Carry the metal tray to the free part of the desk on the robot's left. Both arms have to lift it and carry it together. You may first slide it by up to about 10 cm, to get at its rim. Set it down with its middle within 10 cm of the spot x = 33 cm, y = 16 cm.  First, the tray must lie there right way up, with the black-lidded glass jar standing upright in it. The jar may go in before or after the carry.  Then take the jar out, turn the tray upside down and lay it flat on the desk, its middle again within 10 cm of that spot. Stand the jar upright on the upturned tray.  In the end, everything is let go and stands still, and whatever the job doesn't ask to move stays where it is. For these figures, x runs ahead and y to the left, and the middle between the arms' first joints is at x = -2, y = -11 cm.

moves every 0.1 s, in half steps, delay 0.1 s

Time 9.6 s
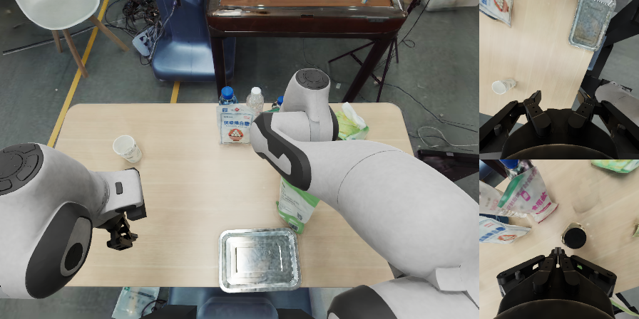C566 R530690341495600500587505451001e545571236 L435651278500600501530501405079e429565159

R500492492
R500494492
R502496492
R503498490
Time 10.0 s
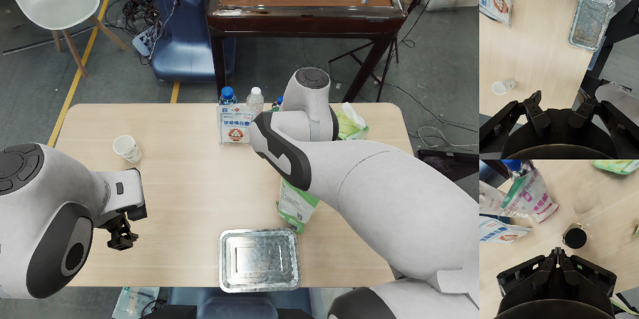C566 R530689341495600501587505451001e545571236 L435651278500600501529501404079e429565159

R505500491
R504502493
R502502494
hold
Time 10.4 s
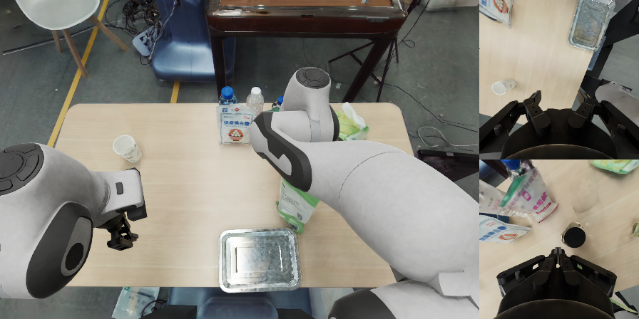C566 R530689340495600500587504451001e545571236 L435651278500600501529501404079e429565159

hold
hold
hold
hold
R512504502501502498540
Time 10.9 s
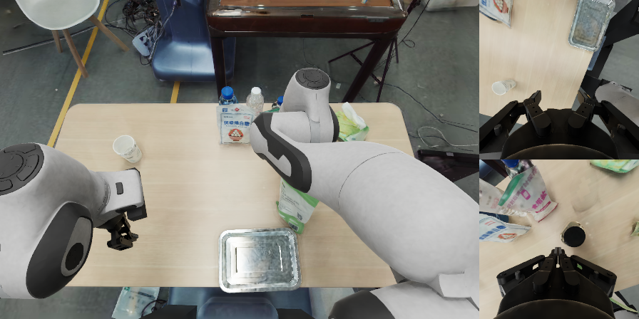C566 R530689340495600500587504451001e545570235 L435651278500600501529501404079e429565159

R521510500501502498540
R529514500501502496540
R533518501501502496540
R535518502501500496540
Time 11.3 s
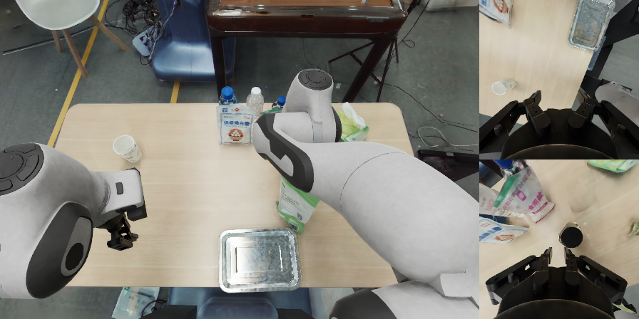C566 R532689339496600500586503450033e546570235 L435651278500600501529501404079e429565159

R536520505502500494540
R538522507502498494533
R539524510504498495521
R541524510504498493509
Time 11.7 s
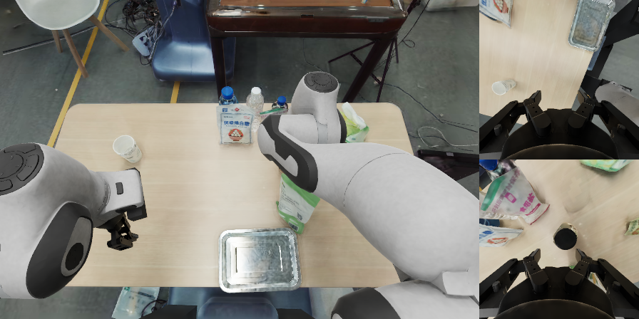C566 R537691338497600499585502448080e546570235 L435651278500600501529501404079e429565159

R543526511502496492500
R534552512502496494500
R523578513504496495500
R514586517503496497500
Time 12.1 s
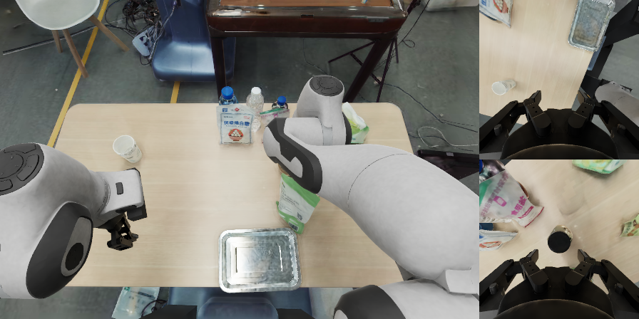C566 R541693337499600499585501447085e547571236 L435651277500600501529501404079e429565159

R509586517501494496500
R507568519501494496500
R506550521503494497500
R506532523503494497500
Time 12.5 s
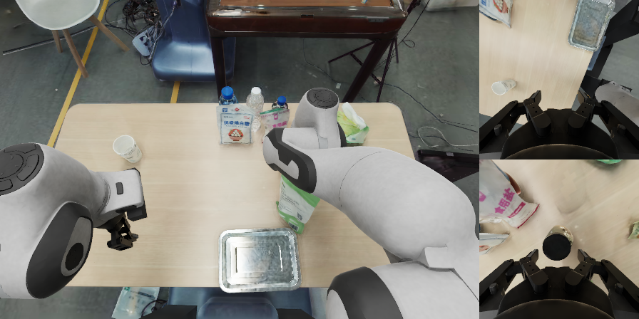C566 R542703337499600499585500447085e547573240 L435651277500600501529501404079e429565159

R506522523502494499500
R506516521502494499500
R506516521502494499500
R504516520502494499460
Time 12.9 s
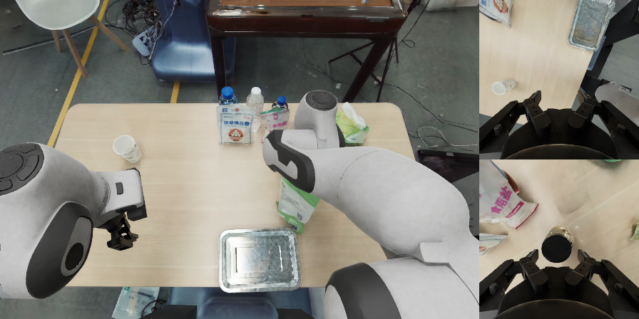C566 R542704337499600499585500447085e547574241 L435651277500600501529501404079e429565159

R504516520502496499460
R504516520502496499460
R503514518501498498460
R502514513500498500460
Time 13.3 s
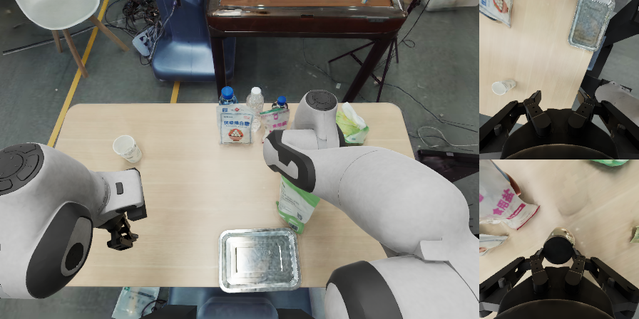C566 R542704338500600500586500448058e547574241 L435651277500600501529501404079e429565159

R500514508500500500460
R498484501498500499460
R496454499
R495448496
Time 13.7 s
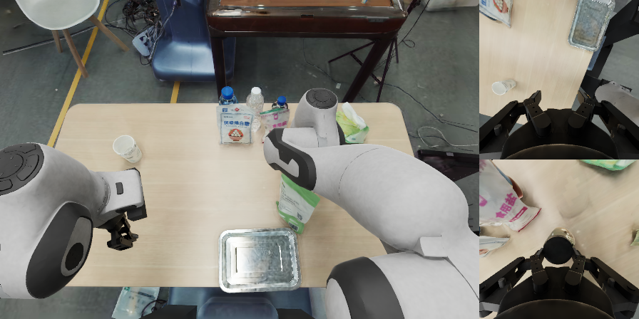C566 R543704340500600501586501449058e547575242 L435651277500600501529501404079e429565159

R474430496498498499490
R454418493500494500490
R427422487500490500490
R410430481498488499490
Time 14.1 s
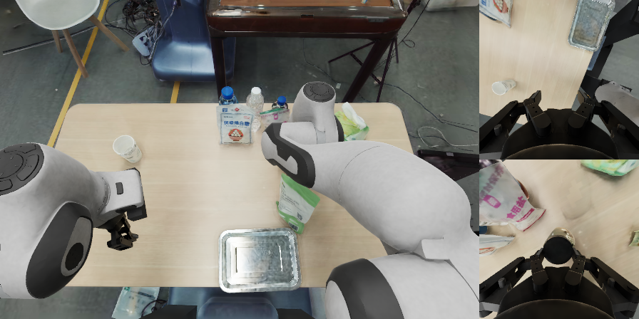C566 R539700342500600501587501451058e547575241 L435651277500600501529501404079e429565159

R409442477499490498490
R407452475499490498490 L505504497500488500500
R409458475499490498490 L510510495500476500500
R419460476499492498490 L512512495500470500500
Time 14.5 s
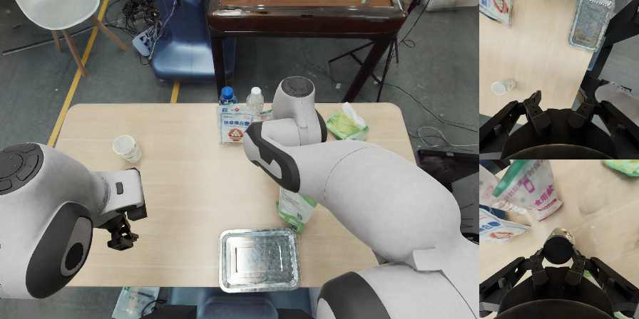C566 R526696341499600501591501458058e544574240 L436651277501600501531501405079e429565159

R422460468499492498490 L515520492499462502494
R420460461499490498490 L515526490499456502494
R444462464499494498490 L511526491499464504494
R451464448499492498490 L509528490501462504500
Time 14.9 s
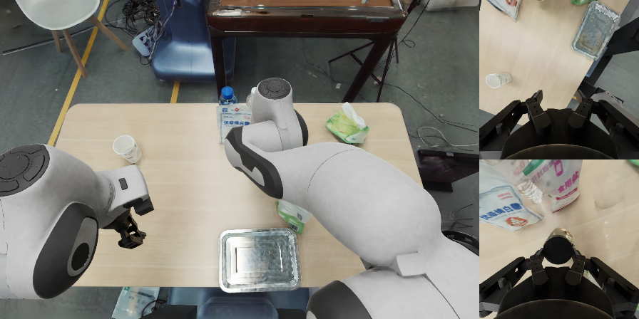C566 R513695339499600501594501465058e541574239 L438652277502600500546499411073e430565159

R457464433499490496490 L511530491501458502500
R467466409499488496490 L514532489501452502494
R475466386499486496490 L515534490503448503494
R489464398501490498490 L508530494505460504494
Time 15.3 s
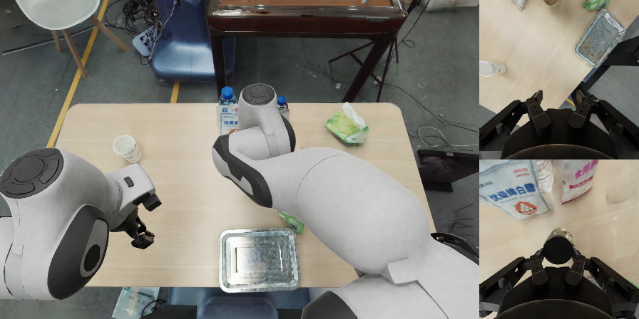C566 R505696334499600499596501471058e539573237 L441654275502600499563498422070e432565159

R502466394502490499490 L507528496505464504500
R514468391504490499490 L506528495505464504500
R519472393504490499490 L506526495505464504500
R520474383504488499490 L506528495505462504495
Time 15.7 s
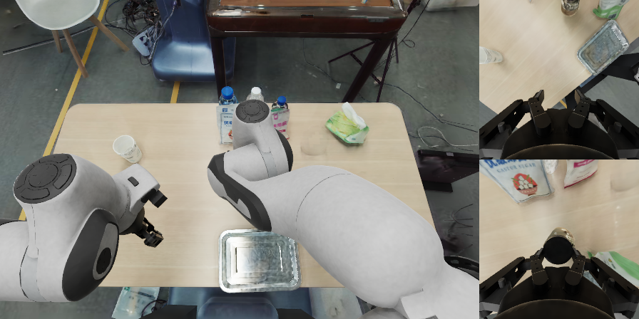C566 R504696322500600499597500477058e539568231 L443657274502600498576497435067e434565159

R522474377504488499490 L508528494505462504495
R519474379504488499490 L506528495505462504495
R521474375504488501490 L506528495505462506500
R521474373504488501490 L506528495505460506500
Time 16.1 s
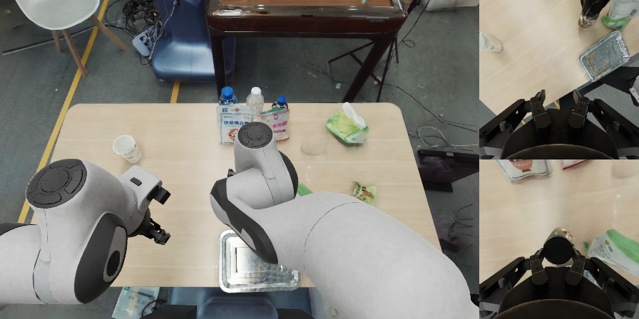C566 R505697309501600499599499484058e541564222 L446659273502600498586497449062e436566158

R522476377504490501490 L506526495505462506500
R520476377503490503490 L506528495505462504494
R519478374503492503490 L506528495505462504494
R516478377503492505490 L504528495505462504494
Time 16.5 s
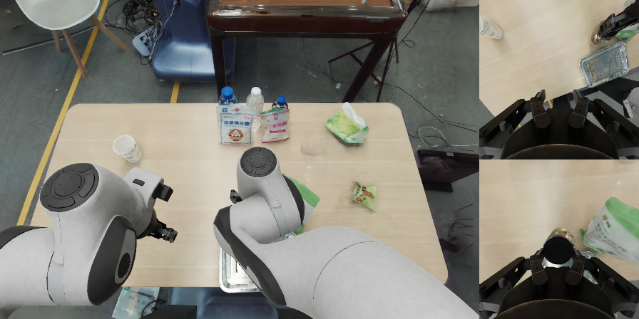C566 R508697295502600499600498491058e542560213 L448661273502600498593498464059e438566158

R516480375503492505490 L504528495505462504500
R518480378503492505490 L504526495505462506500
R518480384503492505490 L503526497507464506500
R515480408505496506490 L499522498507472506500
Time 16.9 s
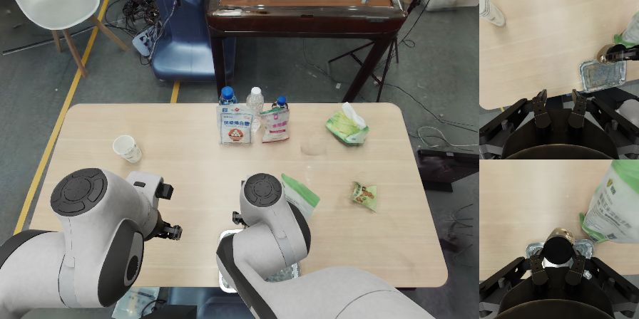C566 R510698281502600498600498497058e544558203 L450664272502600498598497481056e440567158

R511480420505496506490 L499520498507476504494
R508482429505498506490 L496518499505478504494
R507482433505498506490 L496518499505478504494
R508484438503498505490 L494518498505480504500e522512488
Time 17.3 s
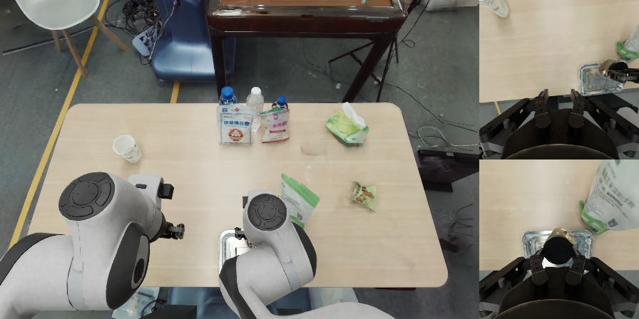C566 R511698272502600499600498502058e546557195 L451665271502600498600498492050e442567158

R506484443503500505490 L494518500505482504500e522512488
R507484450503500505490 L492516500505486506500
R505484454505502506490 L492514500507486506500
R505484456505502506490 L494514500505488506500
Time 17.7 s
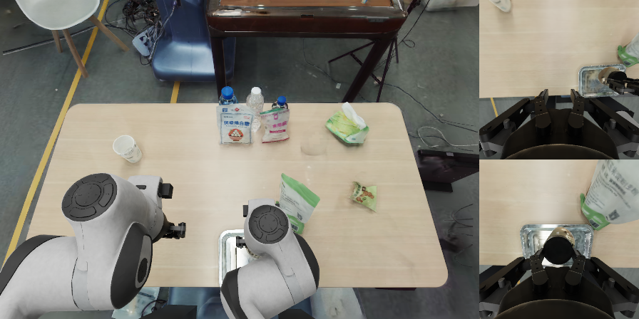C566 R512698267503600499600497504058e547557191 L452666271502600498600498498050e443568157

R503484455505502506490 L494514498505488504500
R504484457502502507490 L492514500505488504500
R503484463502502507490 L492514500505490504500
R503484470502502507490 L489514501505492506500
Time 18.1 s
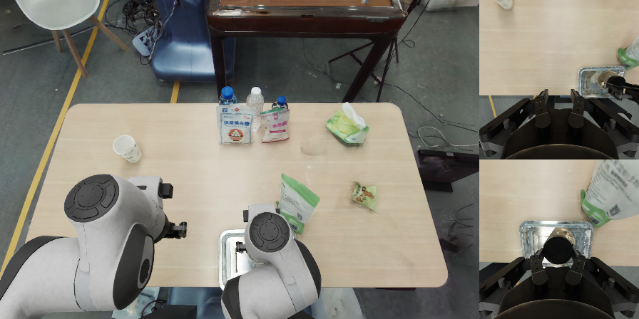C566 R512698264503600499600497505058e547557188 L453666271502600498600498501050e444568157

R502484473503504505490 L489512501505494506500
R501484475503504505490 L492510500505496504500
R501486475503504505490 L494506500
R501486475503504505490 L496502499
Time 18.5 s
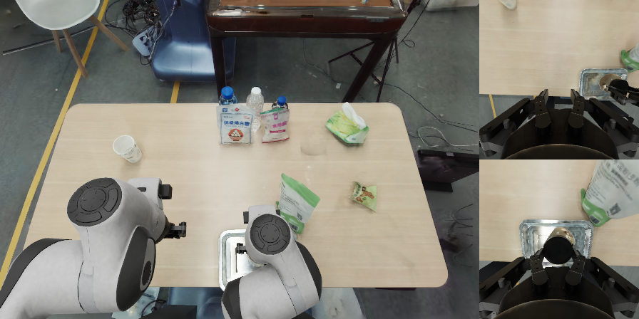C566 R512698264502600499600498505058e548557187 L452668271501600500600499504050e445568157

R502484480503504505490
R502482488505502506490
R502480499505500504490
R500484506 L504500501
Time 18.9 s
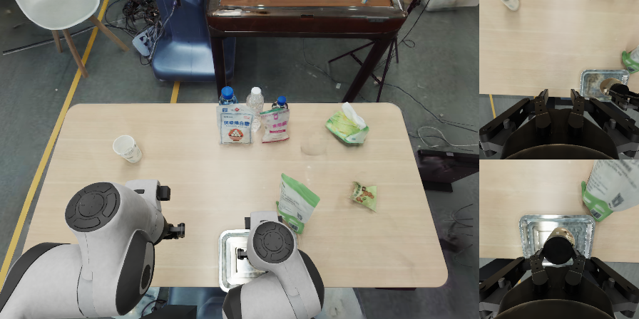C566 R513698260501600499600499504058e549557183 L451668271500600501600500504050e445569155

R500490508 L504502501
R498498506 L504502501
R499504502
R500506500
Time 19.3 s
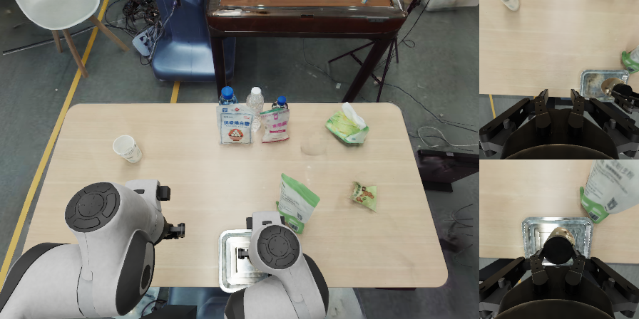C566 R513696261500600502600500504058e551558180 L451668271500600501600500504050e445569155

R498506501
R498506501
R497504503
R497504503
R497504503
R497504503
R497504503
R493526504
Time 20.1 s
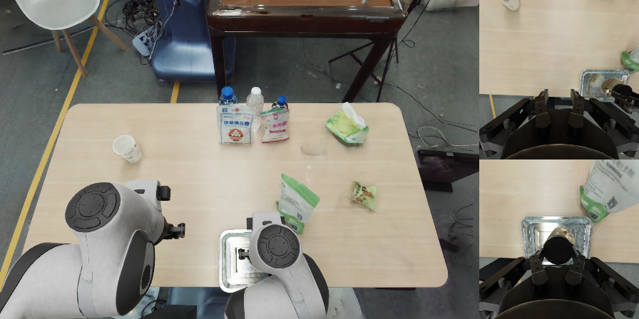C566 R513696260500600501600500504058e551557180 L451668271500600501600500504050e445569155

R488548507
R488552507
R490550505
R493536504
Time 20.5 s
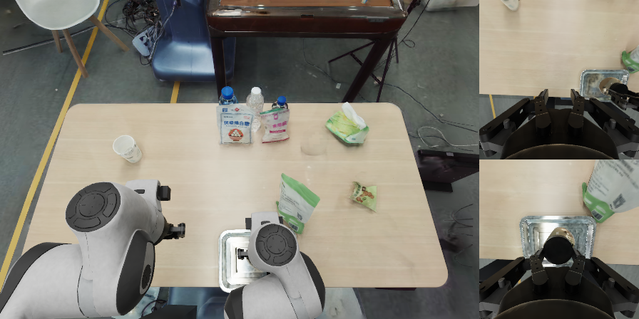C566 R512700261500600500600500504058e549557186 L451668271500600501600500504050e445569156

R494524507
R494510507
R500500500500500500490 L500500500
hold
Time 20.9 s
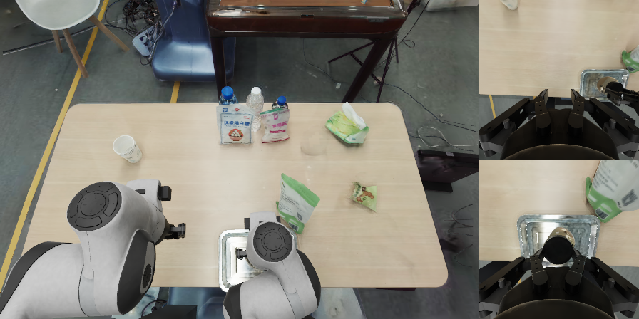C566 R512703261500600498600500504058e547557191 L451668271500600501600500504050e445569156

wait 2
R500500500500500500527
R500498500500500500527
R500498500500500500527
R500498500500500500521
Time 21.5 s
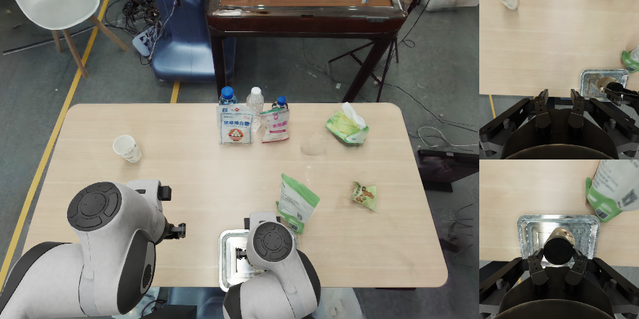C566 R512703261500600498600500504077e547557191 L451668271500600501600500504050e445569156

R501482498500500500508
R503466497
R507456498504500501500 L521520492
R511446499506502500500 L543538482
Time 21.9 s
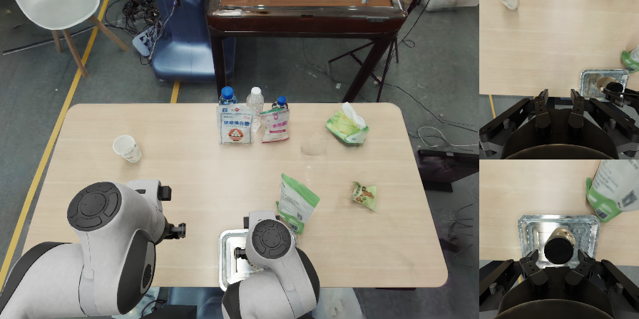C566 R511702261500600497600500504085e547557190 L452668271501600501600499504050e445569156

R515444498508502500500 L558554473
R538456499506502500488 L564568467
R560468501506502500488 L563572463
R579480503506500500489 L558572465
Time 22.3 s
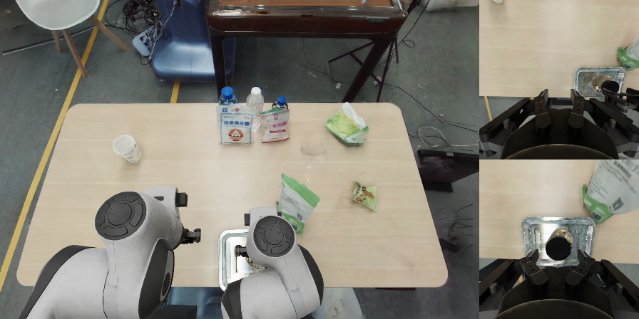C566 R512697262500600498600500504079e549557185 L461674268502600501600498503050e444568157

R597490504504500499488 L556570465
R605494504505500497489 L556570467e510488530
R603496504505500497489 L553566470e515488534
R580494499506498495500 L536550477
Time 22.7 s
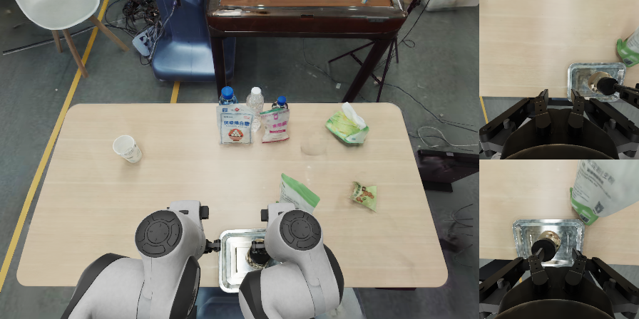C566 R523696264498600497600502503062e552557182 L471684263502600501600498503050e443566161

R568494497506498495488 L527544481
R557492496506498495489 L521536485
R554492495507498496489 L520534489
R552492495507498496500 L518532489
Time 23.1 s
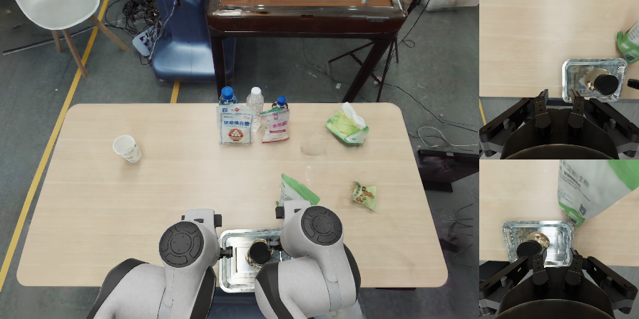C566 R531697266498600497600502503050e553557182 L477690260501600501600499503050e445565164

R546492493507498496500 L515528490
R540492491507498496500 L513522491
R536492492507498496500 L510518495
R536492492507498496500 L510516495
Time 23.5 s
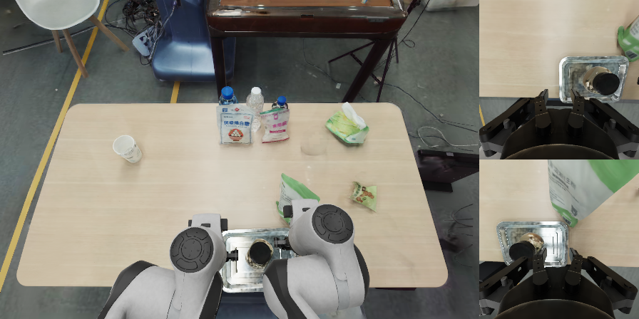C566 R536697266498600497600502503050e553557182 L480693258501600501600499503050e445564168

R535492494507498496500 L511516497
R533492493507498496500 L511516497
R528492492507498498500 L507512498e516502509
R521492492507498498500 L504508501e515502505
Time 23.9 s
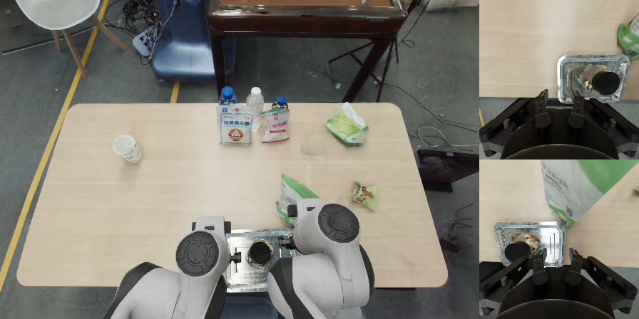C566 R538697267498600497600502503050e553557182 L482695257501600501600499503050e445563169

R517492491507500496500 L499504504
R515492490507500496500 L495502509
R515492490507500496500 L493500508
R513492491507500498500 L493500508
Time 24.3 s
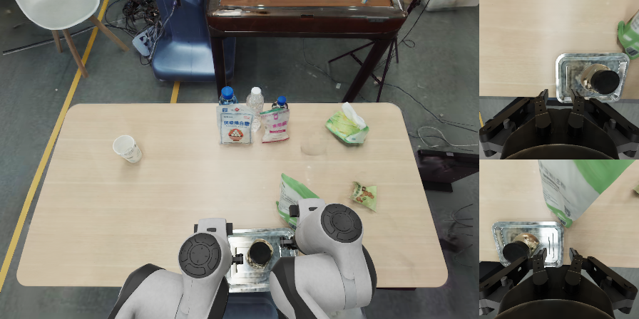C566 R540697267499600497600501504050e553557181 L483696257501600500600499503050e446563170

R508492494505500497500 L494500507
R503494497 L496500505
hold
hold
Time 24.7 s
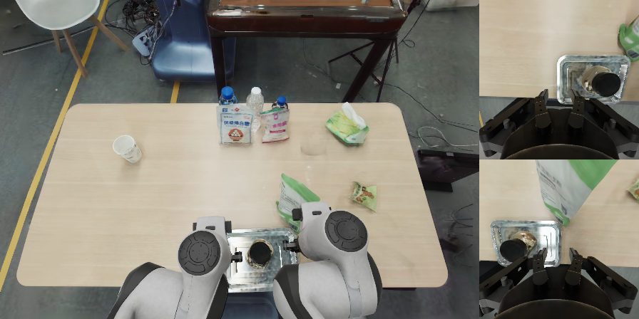C566 R541696265499600500600501504050e554558177 L482696258501600501600499504050e447563170

R497502503
R499504504
R499504504
R499504504
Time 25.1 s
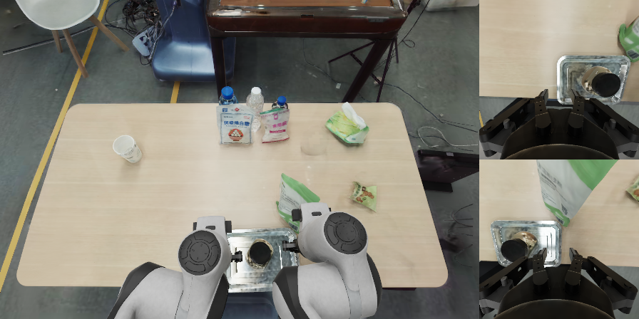C566 R541695265500600501600500504050e554558176 L482696258501600501600499504050e447563170

R499504504
R499504504
R501504502
R499534504 L499528498
R498564506 L501558496
R496592507 L499586496
R498586501 L498580493
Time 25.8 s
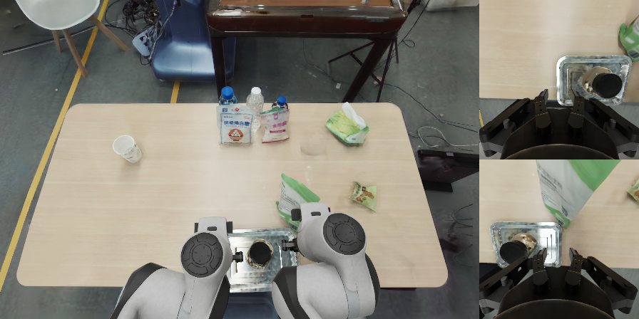C566 R541698266500600502600500504050e553558180 L483699258500600503600500503050e448563173

R499588498 L498580491492496498500
R498578499 L502572494492496498500
R496568505 L501566496
R496558507 L506560493495498496500
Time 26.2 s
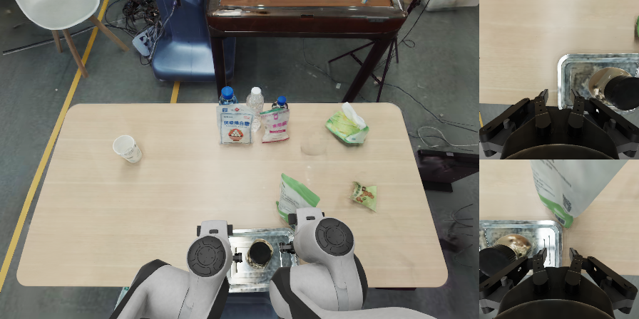C566 R541710265500600501600500504050e550557197 L482709258497600502600502503050e449561189

R496548507 L509548490496498493500
R496540507 L509538490496498493500
R495532509 L504532493e535514523
R495528509 L499530496e549516504
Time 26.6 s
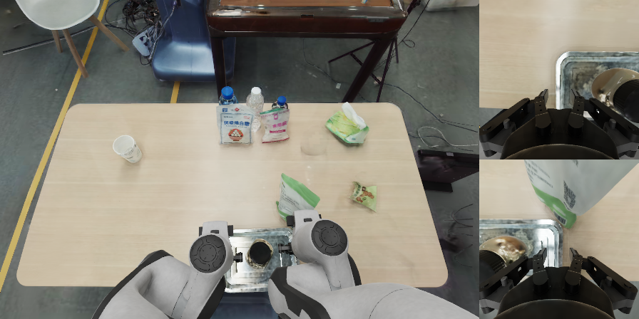C566 R541716265500600500600500504050e549559207 L483715258500600500600500505050e448560204

R495524509 L494528498
R496522507 L486526504504504507500
R496522507 L483526508504502507500
R496520505 L483526509504502507500
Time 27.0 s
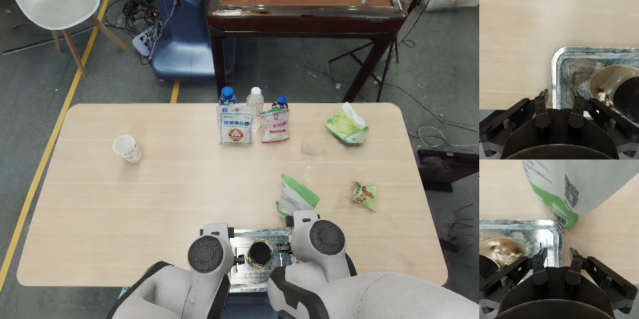C566 R541719265500600500600500504050e548560212 L485718256504600498600496505050e451562205

R496518505 L481524509503502509500
R496514505 L480520511503502509500
R496512507 L483516509503502509500
R498508508 L483514508504502507500
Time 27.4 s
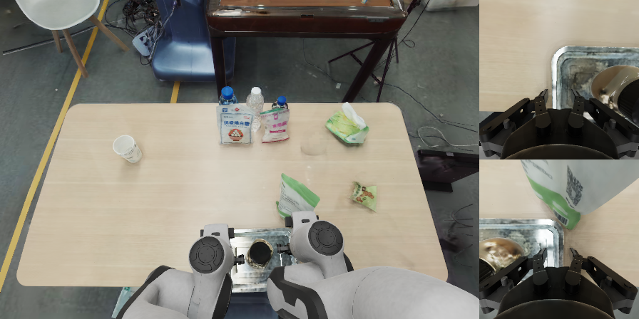C566 R541721265500600500600500504050e548561215 L484719256503600499600497505050e454563205

R498506508 L483512508504502507500
R498506508 L484512506504502507500
R498506506 L484512506502502507500
R498506506 L488510505
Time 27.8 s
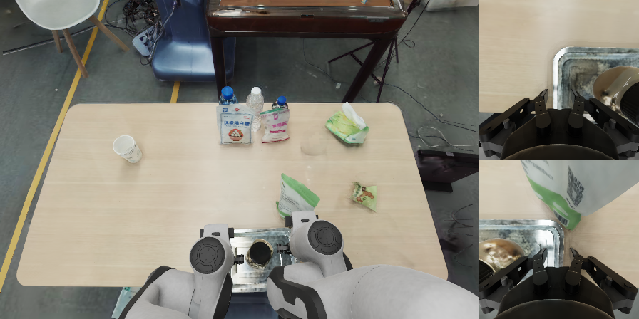C566 R541721266500600500600500504050e547561216 L484720257502600499600498505050e456563204

R497504503 L494506505
R498504501
hold
L504496499
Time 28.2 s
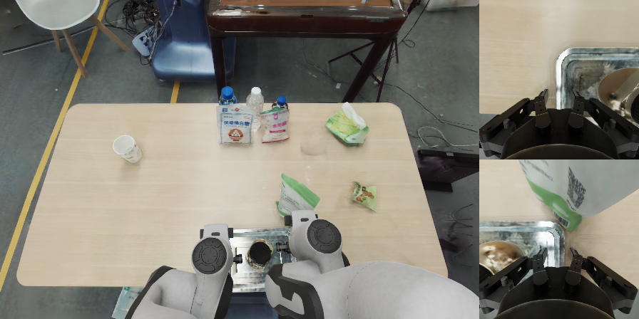C566 R540722266500600500600500503050e547561217 L482721257499600500600501504050e459564204

L503496497
R502496501 L501496496
R502496501 L501498496
R502496501 L501498496
R502496501 L501498496
L501498496
L501498496
R504494499502500501484 L504496495499500498484
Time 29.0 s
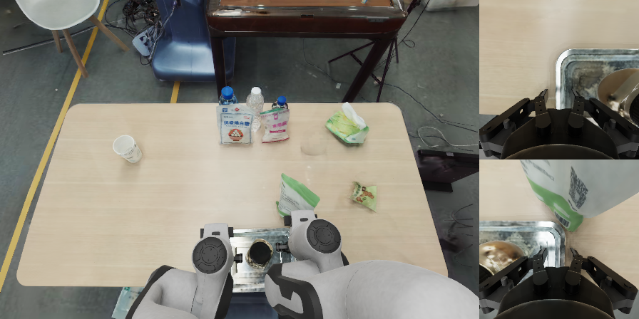C566 R540722266500600500600500504050e547561217 L482721258499600501600501504050e459564204

R507492498502500501484 L507496496499500498484
R507490498500500500474 L507494496499500498474
R507490498500500500489 L507494496499500498487
R505490497500500500481 L507494496499500498480
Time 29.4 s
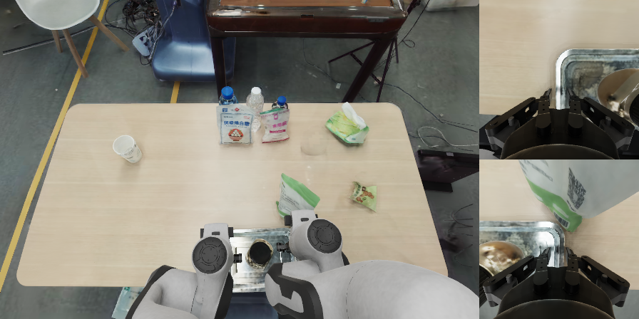C566 R541722266500600500600500504023e547561217 L482721258499600501600501504024e459564204

R503490497500500500491 L506494495499500498490
R501490498500500500477 L506494495499500498477
R502492494500500500479 L500492494500500500481
R502484494500500500479 L500484492500500500481
